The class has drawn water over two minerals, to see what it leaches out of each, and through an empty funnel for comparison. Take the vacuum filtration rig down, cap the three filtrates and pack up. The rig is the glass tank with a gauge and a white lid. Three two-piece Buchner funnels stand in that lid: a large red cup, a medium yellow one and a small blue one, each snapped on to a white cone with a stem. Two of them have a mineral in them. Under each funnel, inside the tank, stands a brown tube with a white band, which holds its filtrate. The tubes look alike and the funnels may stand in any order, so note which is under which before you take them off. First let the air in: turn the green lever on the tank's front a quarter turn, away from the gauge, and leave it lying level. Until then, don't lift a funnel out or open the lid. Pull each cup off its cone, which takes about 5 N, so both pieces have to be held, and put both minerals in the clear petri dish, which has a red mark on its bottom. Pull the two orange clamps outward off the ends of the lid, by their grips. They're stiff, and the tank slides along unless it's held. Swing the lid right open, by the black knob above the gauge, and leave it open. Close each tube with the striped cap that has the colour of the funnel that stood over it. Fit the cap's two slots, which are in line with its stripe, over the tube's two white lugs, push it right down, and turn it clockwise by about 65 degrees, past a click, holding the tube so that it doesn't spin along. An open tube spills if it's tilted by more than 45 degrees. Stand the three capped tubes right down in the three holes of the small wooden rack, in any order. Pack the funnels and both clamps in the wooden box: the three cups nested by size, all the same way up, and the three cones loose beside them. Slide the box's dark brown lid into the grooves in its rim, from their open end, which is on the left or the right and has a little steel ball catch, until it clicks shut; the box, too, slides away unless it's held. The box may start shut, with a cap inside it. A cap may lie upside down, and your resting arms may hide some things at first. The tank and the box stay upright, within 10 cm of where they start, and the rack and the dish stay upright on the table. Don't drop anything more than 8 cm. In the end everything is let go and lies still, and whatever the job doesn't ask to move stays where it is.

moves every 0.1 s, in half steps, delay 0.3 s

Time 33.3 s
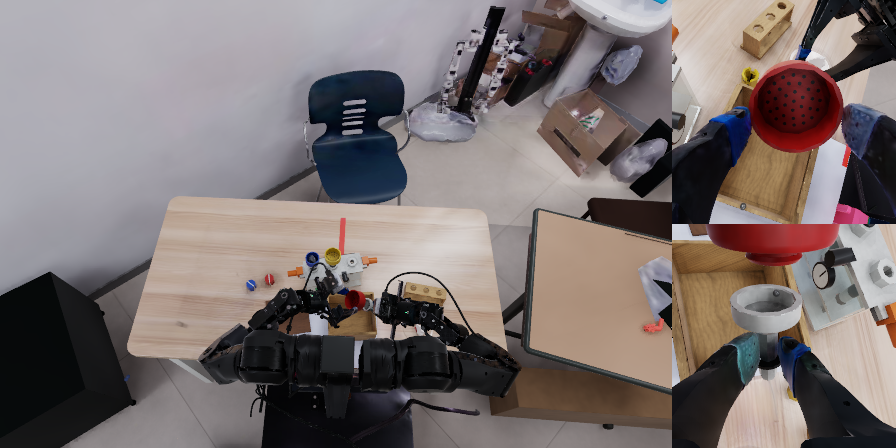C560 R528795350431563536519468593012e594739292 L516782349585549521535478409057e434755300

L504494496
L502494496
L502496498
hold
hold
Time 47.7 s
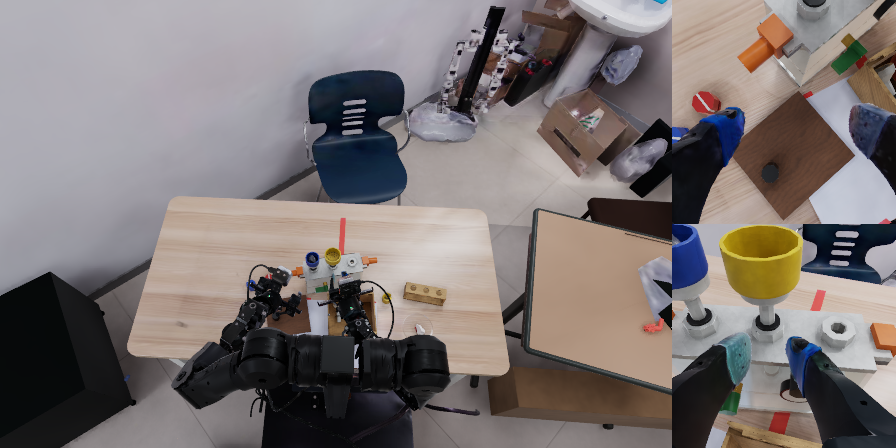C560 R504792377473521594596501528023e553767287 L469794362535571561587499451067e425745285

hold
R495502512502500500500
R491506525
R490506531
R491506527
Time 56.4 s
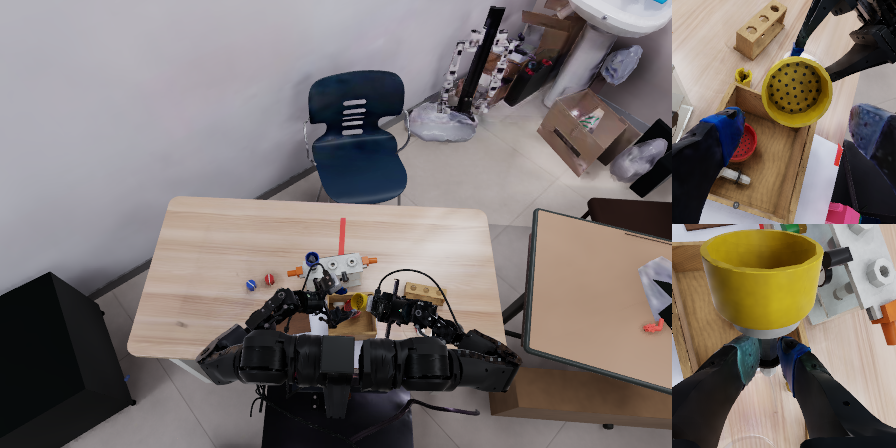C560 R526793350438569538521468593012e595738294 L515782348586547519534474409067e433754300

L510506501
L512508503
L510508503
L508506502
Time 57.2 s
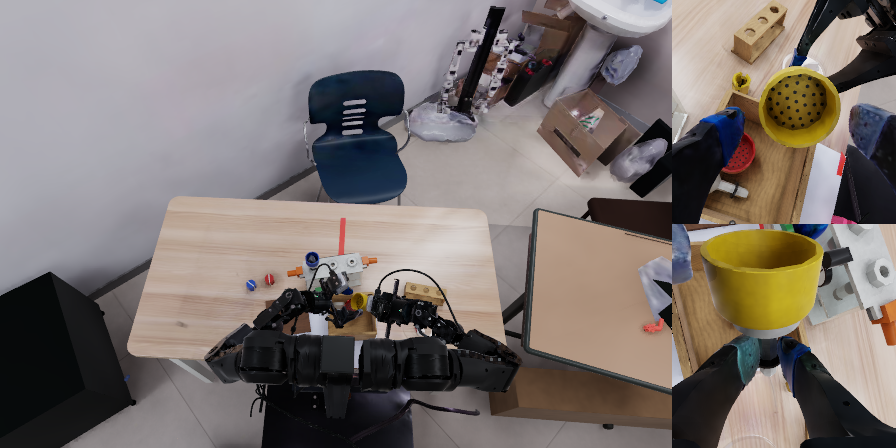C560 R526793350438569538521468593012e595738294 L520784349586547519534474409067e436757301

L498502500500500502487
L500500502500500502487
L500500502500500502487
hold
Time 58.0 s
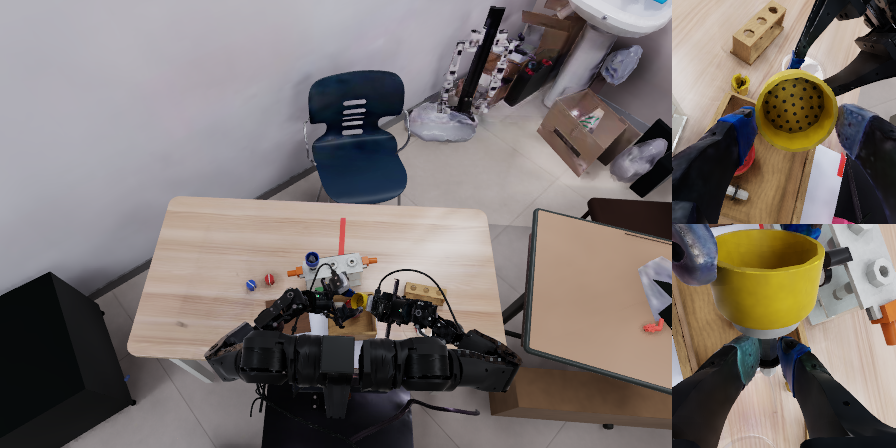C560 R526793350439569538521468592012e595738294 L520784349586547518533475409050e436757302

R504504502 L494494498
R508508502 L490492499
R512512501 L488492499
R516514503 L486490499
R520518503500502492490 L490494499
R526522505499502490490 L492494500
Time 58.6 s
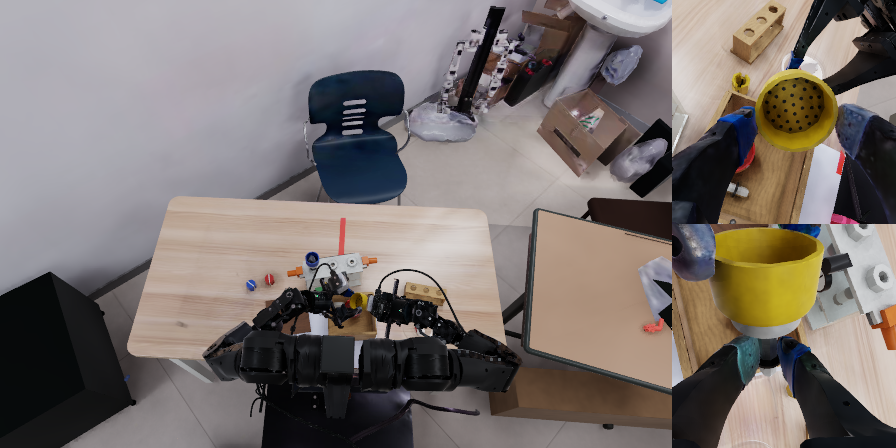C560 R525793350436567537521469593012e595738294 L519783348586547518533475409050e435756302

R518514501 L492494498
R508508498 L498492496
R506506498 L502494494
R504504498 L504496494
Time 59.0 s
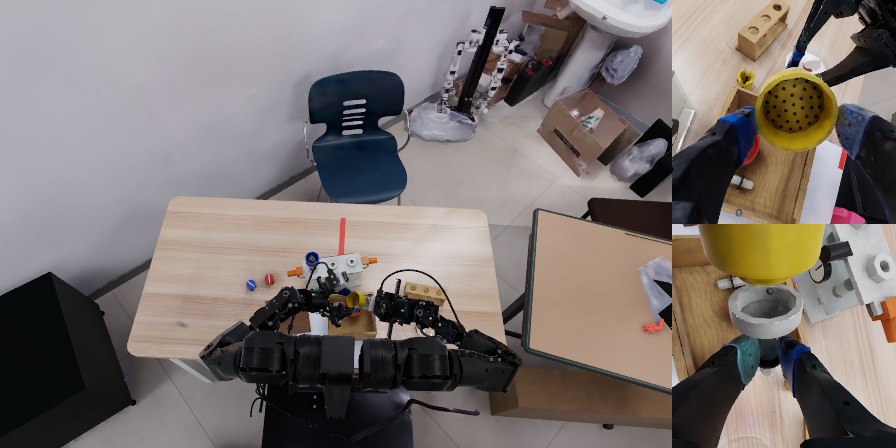C560 R528795351438568538521468592012e595738294 L517782349585549519534476409050e434755302

R504504498 L504496494
R504504498 L504496494
R504504498 L504496494
R502504498 L504496496
L502498498
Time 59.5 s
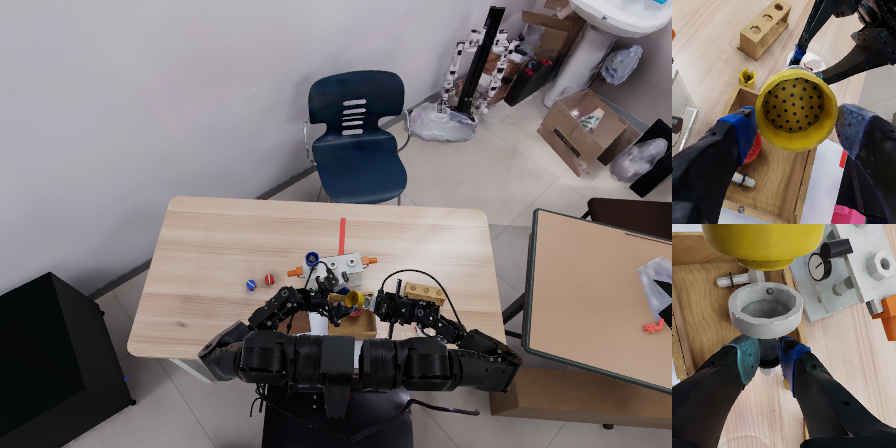C560 R528795351438568538520468592012e595737294 L517782349585549519534476409050e433754302

hold
hold
hold
hold
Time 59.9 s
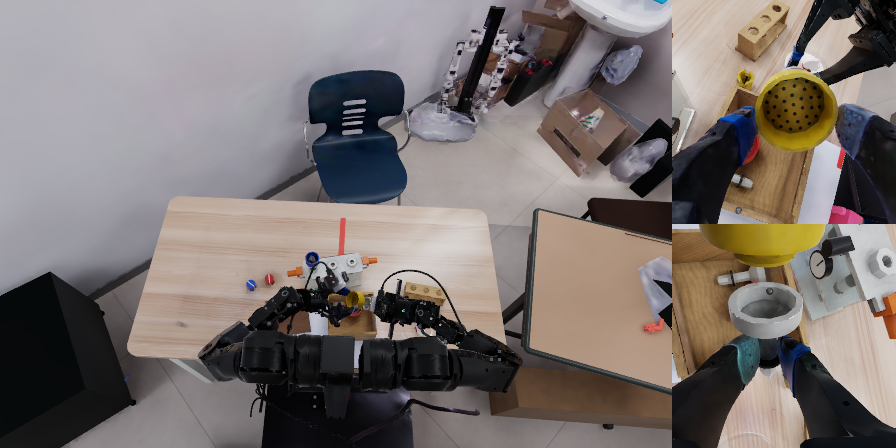C560 R529795351438569537520468593012e595737294 L517782349586548519534475409050e433755302

R506500500498506500490 L500504500498496502490
R514500497496510502490 L500508502496492506490
R526498497492518506490 L500518506495486514490
R534494498490526509490 L503526510493480518490
R540492498490532509490 L507530510491476523490
R540492494489532511490 L507532510491476525490
R542492492489532513490 L507528510491476523490
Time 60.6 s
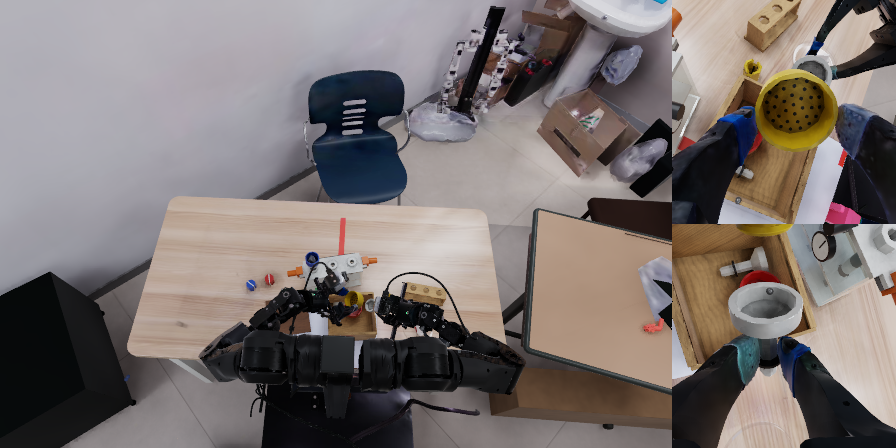C560 R533796349440570539530474592012e596735292 L516784350580554524543475413050e435756302

R544492494489532511490 L505528512491474523490
R542494494489532511490 L507528514491474525490
R542492494489532511490 L507530514491476525490
R540494494489530511490 L505530516491476525490
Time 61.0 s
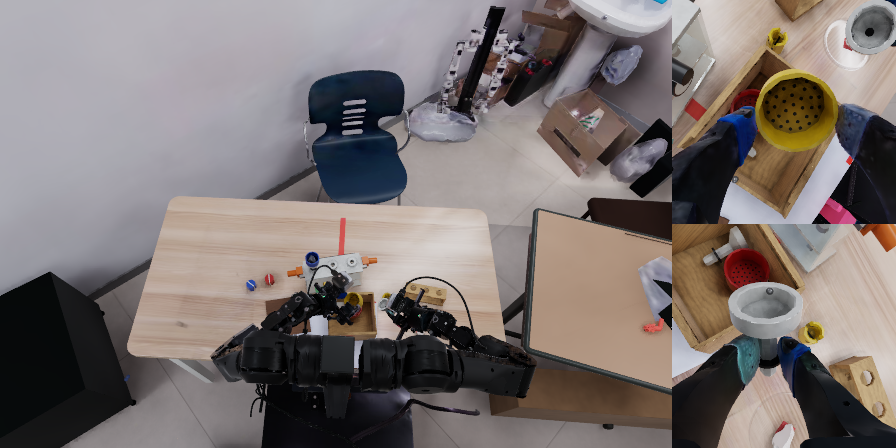C560 R542796348445570547552484584012e599727290 L516791351564569532562477425050e440759302

R536494496490528509490 L503530518491474525490
R526494499494520506490 L503530518491474525490
R518496497496514504490 L503530518491474525490
R506496500498506504490 L503534516491476525490
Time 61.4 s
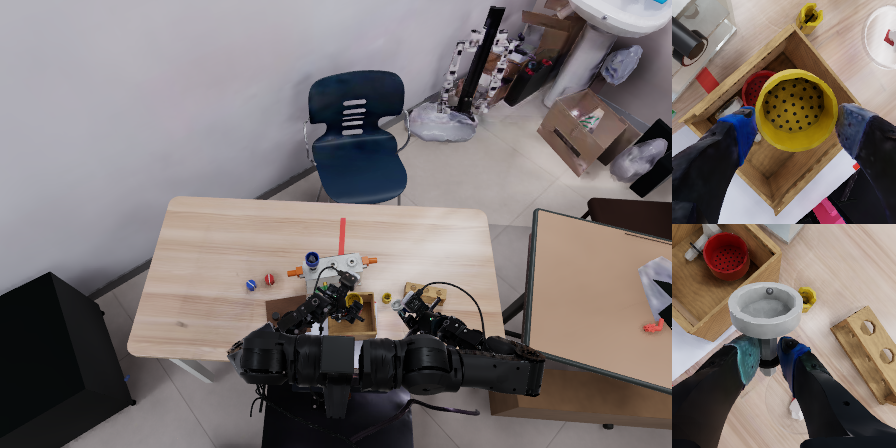C560 R550795347452570552570496571012e601720290 L517797353545582536578484440050e449763306

L503536516489478525490e561508511
L501538512489486519490e552508501
R498496502 L502534506491492511490
R498496502 L498530504492496508490
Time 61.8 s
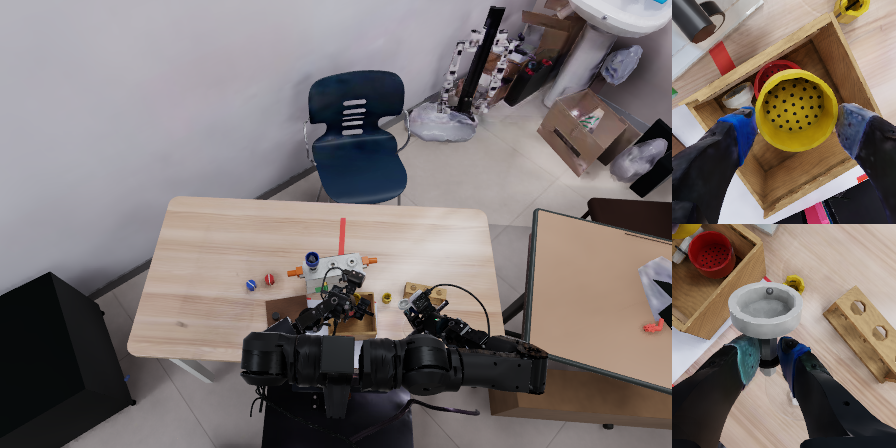C560 R554794347454570554576499565012e601717290 L517804355524590535589494455050e458765310

L496524506496496506490
L498516506
L498514506500500504490
L498514504
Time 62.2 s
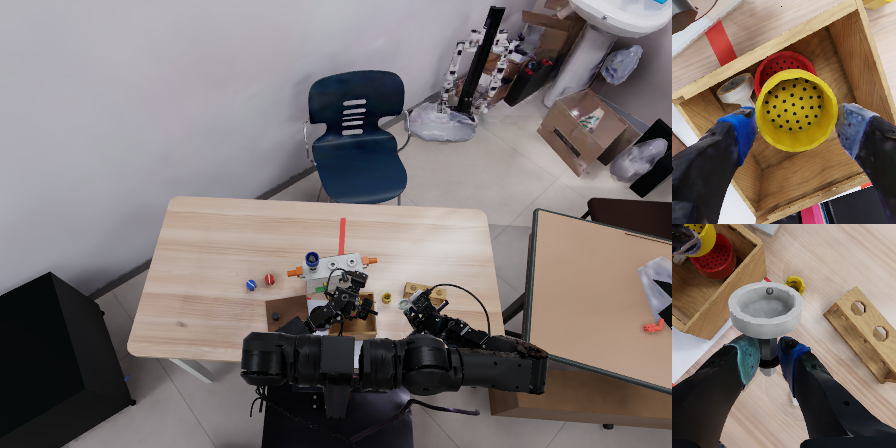C560 R554794347454570554576499565012e601717290 L517811355515594529592497461050e465766310

L500514504498500502490
L500510504
L500508504
L500506506
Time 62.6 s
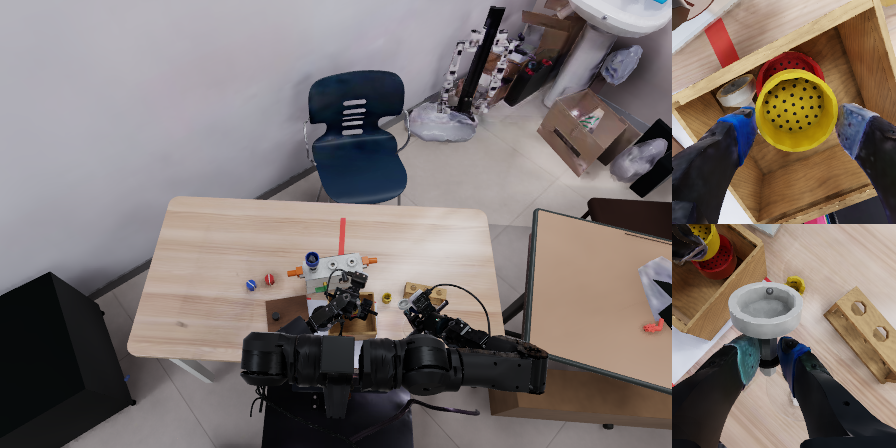C560 R554794347454570554576500565012e601717290 L517814356513595529592499461050e466766310

L502504504
hold
hold
hold
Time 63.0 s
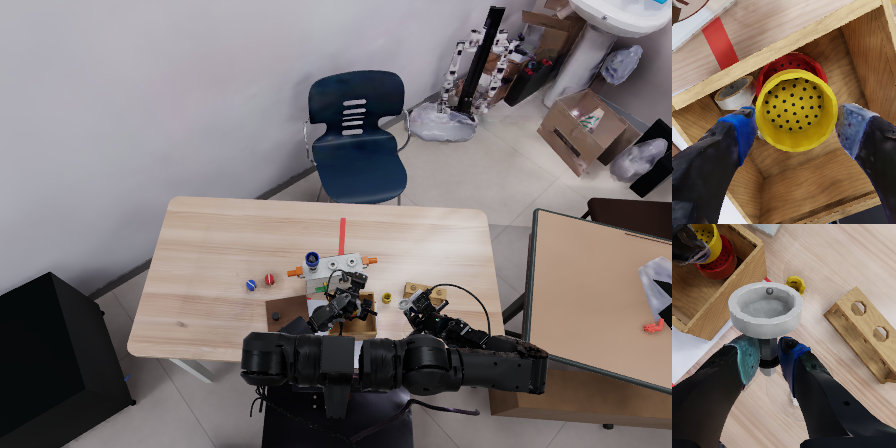C560 R554794347454570554576500565012e601717290 L517815356513595528592499461050e467766310

hold
L500500502510500497490
L500504502518500493490
L498510496524500491490
L492516494528500490490
L494520492522500493490
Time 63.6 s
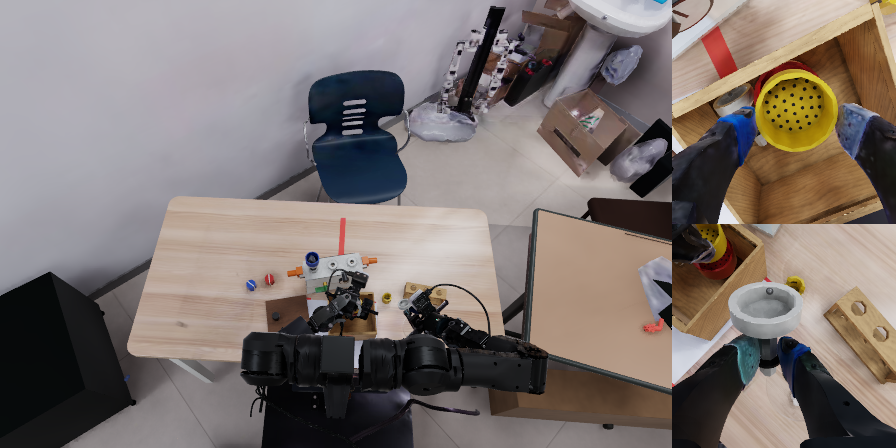C560 R554794347454570554576500565012e601717290 L518815357516593532592498461050e466766309

L493524490514500497490e498506460
L493516490508500500490e502504470
L489514487
L496510494490500507490
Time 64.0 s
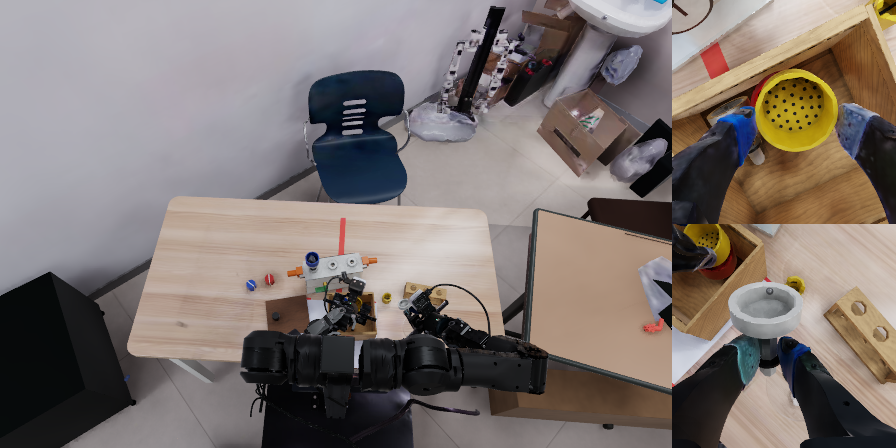C560 R554794347454570554576500565012e601717290 L518817357523585547592497461050e463767302

L496512500479500511490
L499508510477500511490
L501506516481500511490
L501506510486500507490
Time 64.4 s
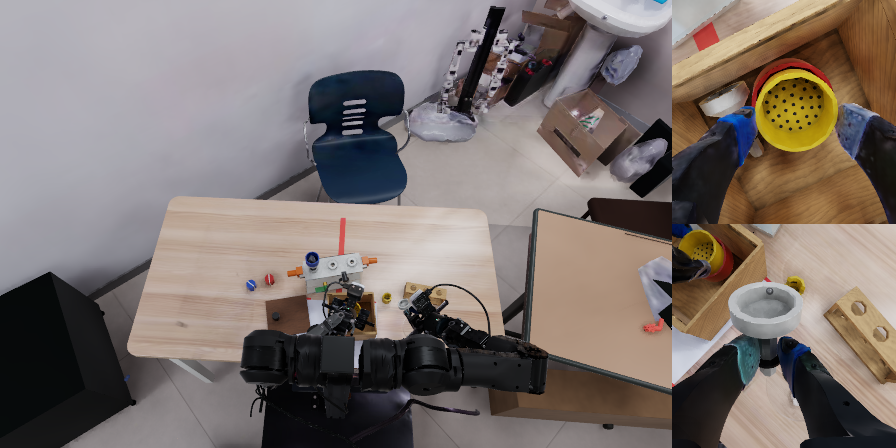C560 R554794347454570554576500565012e601717290 L517821354520588543592498461050e464768300

L502506506490500505490
L500510502490500505490
L500508500492500504490
L498506498
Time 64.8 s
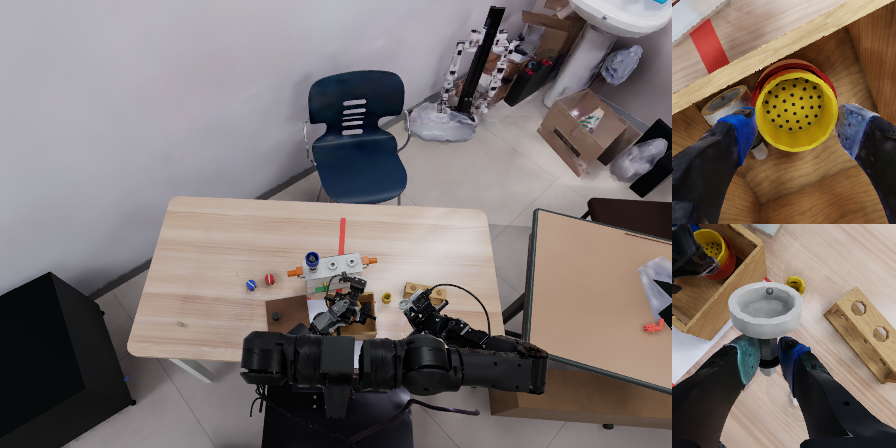C560 R554794347454570554576500565012e601717290 L517822357515593533592499461050e468767306

L496504496
L496504496
L496504496
L496504496
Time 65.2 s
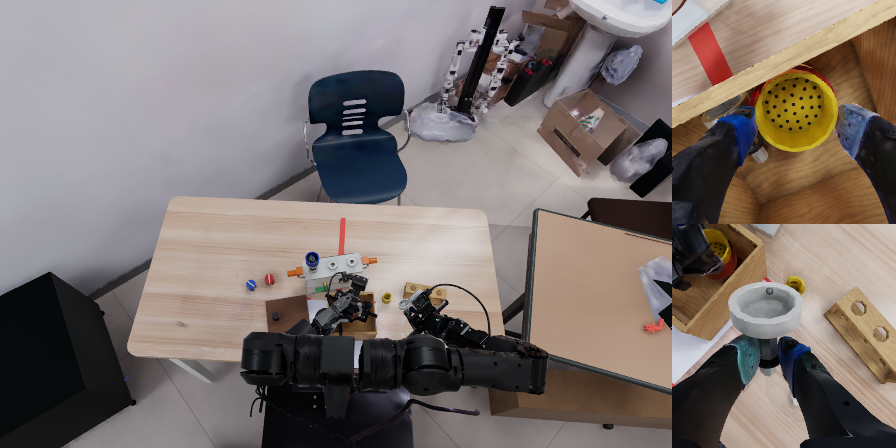C560 R554794347454570554576500565012e601717290 L517822358514595530592499461050e470766308

L496504496
L498504498
L498504498
L498504496
L498502498
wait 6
L500502496500500500514
L500502498500500500510
L500502498500500500506
hold
hold
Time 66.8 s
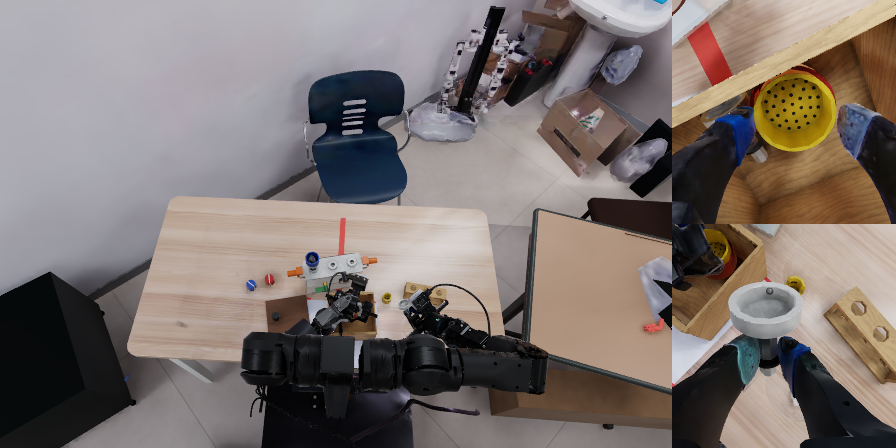C560 R554794347454570554576500565012e601717290 L517823357513595529592499461056e470766308

hold
hold
hold
R494504498498498496490 L500488500
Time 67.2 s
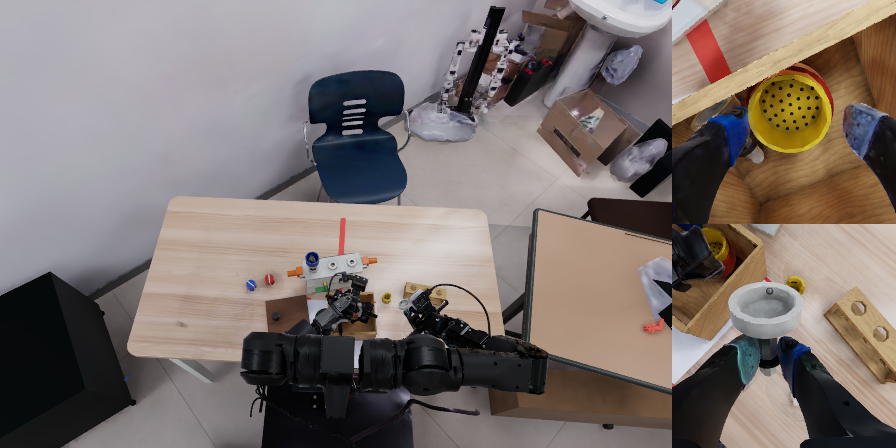C560 R554794347454570554576500565012e601717290 L517823357513595529592499461059e470766308

R488508499494494494490 L500478500
R472514500489484489490 L500452502
R464518502487478485490 L498432506
R454520503485476483490 L481426515510502497500
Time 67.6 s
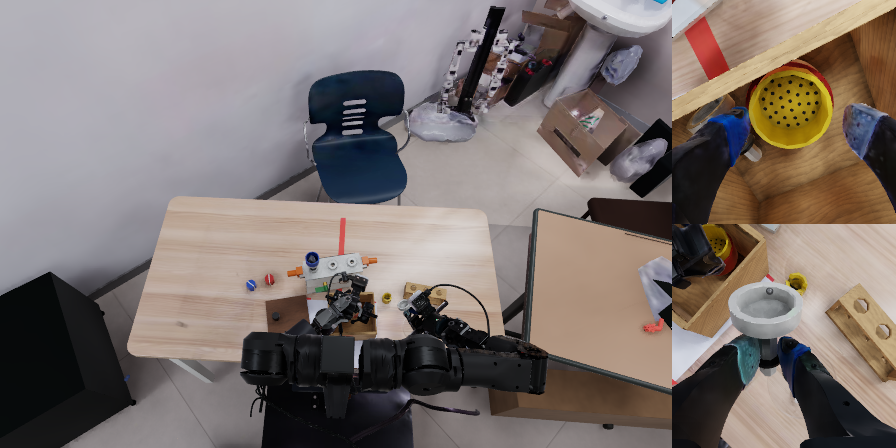C560 R553795346454572552575500566012e601718290 L518822356514595528592498461059e469766308

R456522502483476481490 L463430520514502495500
R468508506491486490490 L467458514510500499500
R476506507494488492490 L459470512512500497500
R480518497489484487490 L441474511514502495500
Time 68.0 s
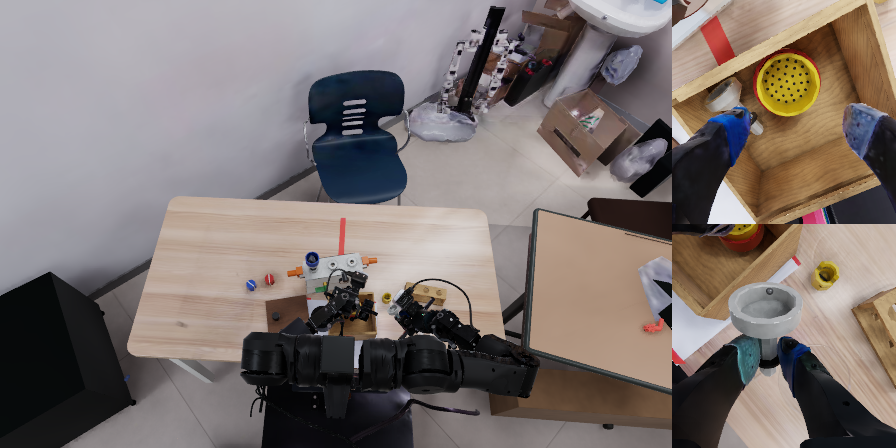C560 R546800344457583536564501577012e599727290 L516811356515595528592497460059e466766309

R468518500489482489490 L425472514516502495500
R486512503493492490490 L454482509510502497500
R484510505494492492490 L456482506510502497500
R482516501489486487490 L446478509512504493500
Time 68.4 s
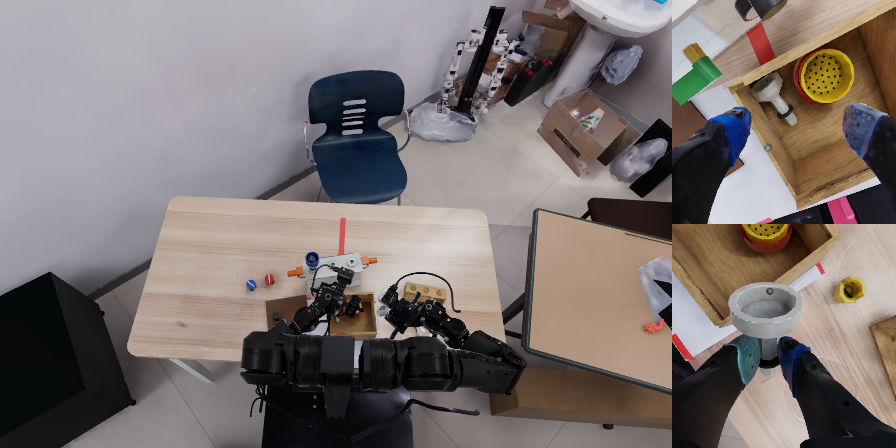C560 R540802344459588525555502583012e596736293 L506805358518592535591498460059e456765306

R470518500487484487490 L423476512516502495500
R482512503491490490490 L446482507512502497500
R484510503491490490490 L448482505510502497500
R482514499489486487490 L442476509514504493500
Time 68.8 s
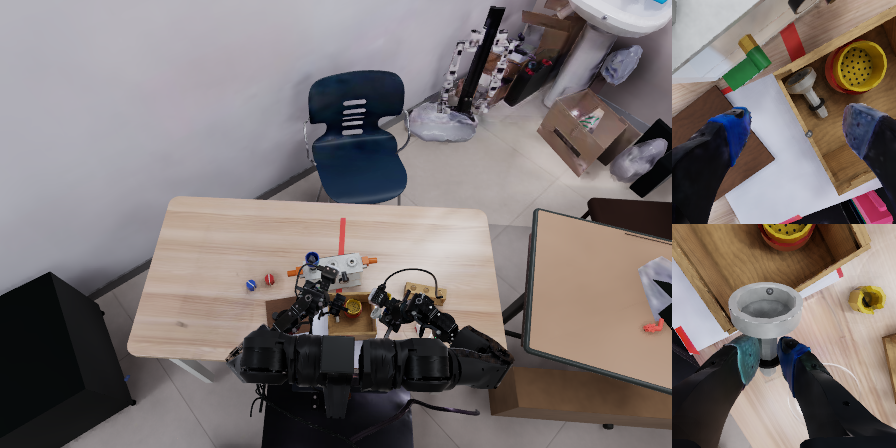C560 R536805343464592515548504588012e592742297 L495802359522589541590498458059e446763301

R468512498487484489490 L423476512516502495500
R480508501492490492490 L448484505510502497500
R482504503491488490490 L448484505510502499500
R480506499489486487490 L442476507514504495500
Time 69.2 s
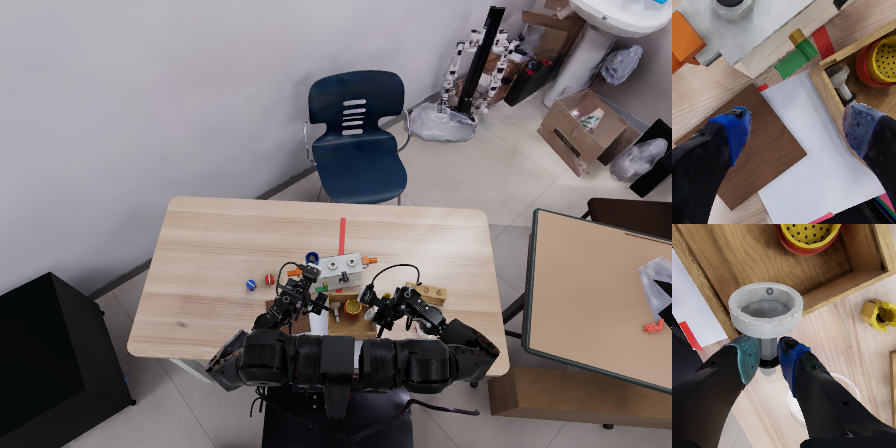C560 R532808343471595505540507591012e586748303 L484798361526584547590497456059e436757295

R464502500487484489490 L422476510514502497500
R480502499491488490490 L448484505508502498500
R478500501491488490490e478492545 L446486503508502498500
R476502497487484485490e469488556 L438482505512502495500
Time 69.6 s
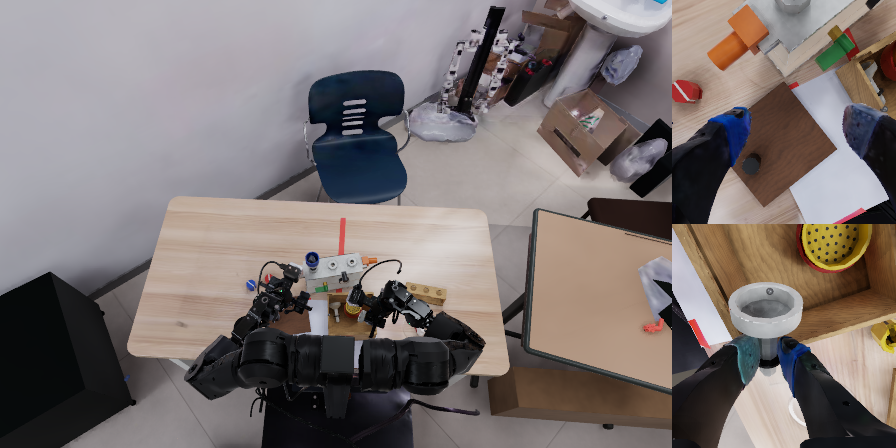C560 R527809342477597496532512594012e580751309 L473795362530579553589498454059e428750290

R468498502487482485490 L424482508512500499500
R462498500485480483490 L440486503510502499500
R458500498483478479490 L450488503508502500500
R452500499481474479490e422472572 L472496502
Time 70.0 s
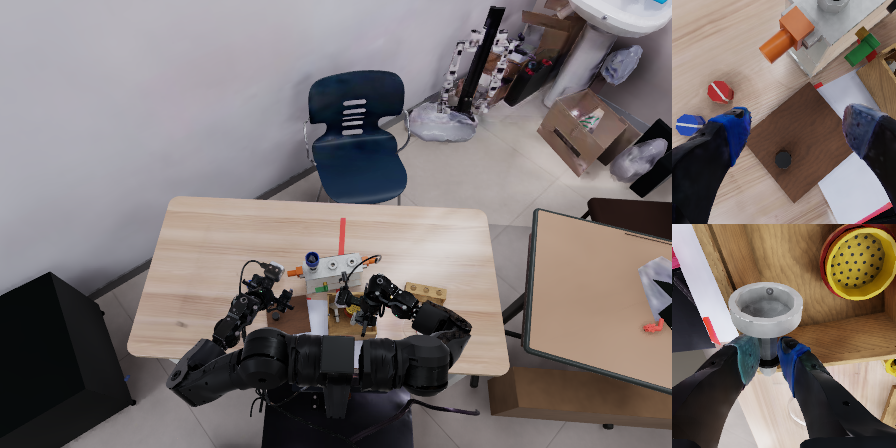C560 R521809341485598486523518596012e573751318 L462791363534574559588498452059e423742285

R458502502483476477490 L488500503
R472518508489482481490
R482532505491486486490 L500496502
R496548502495494490490 L500496502
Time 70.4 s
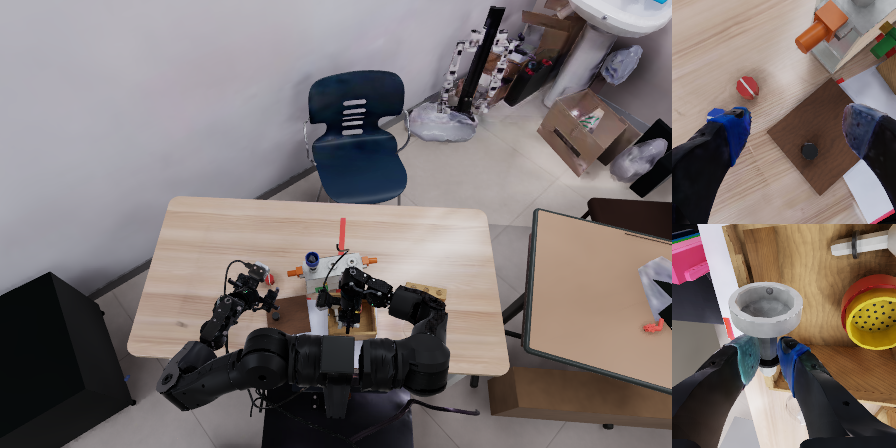C560 R512809339501596471510529595012e560750329 L454789364535571561587500451059e420737283

R502552500
R504544496 L500496502
R504534496e481524477
R502528498e481524477
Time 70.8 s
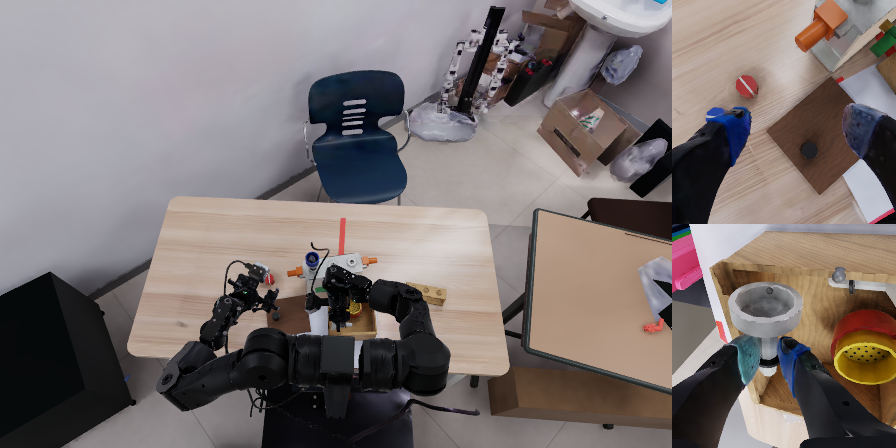C560 R508815340510594467503533594012e548748333 L454790363535571561587500451059e420736283

R500526492
R502522498
R500518498
R500512498
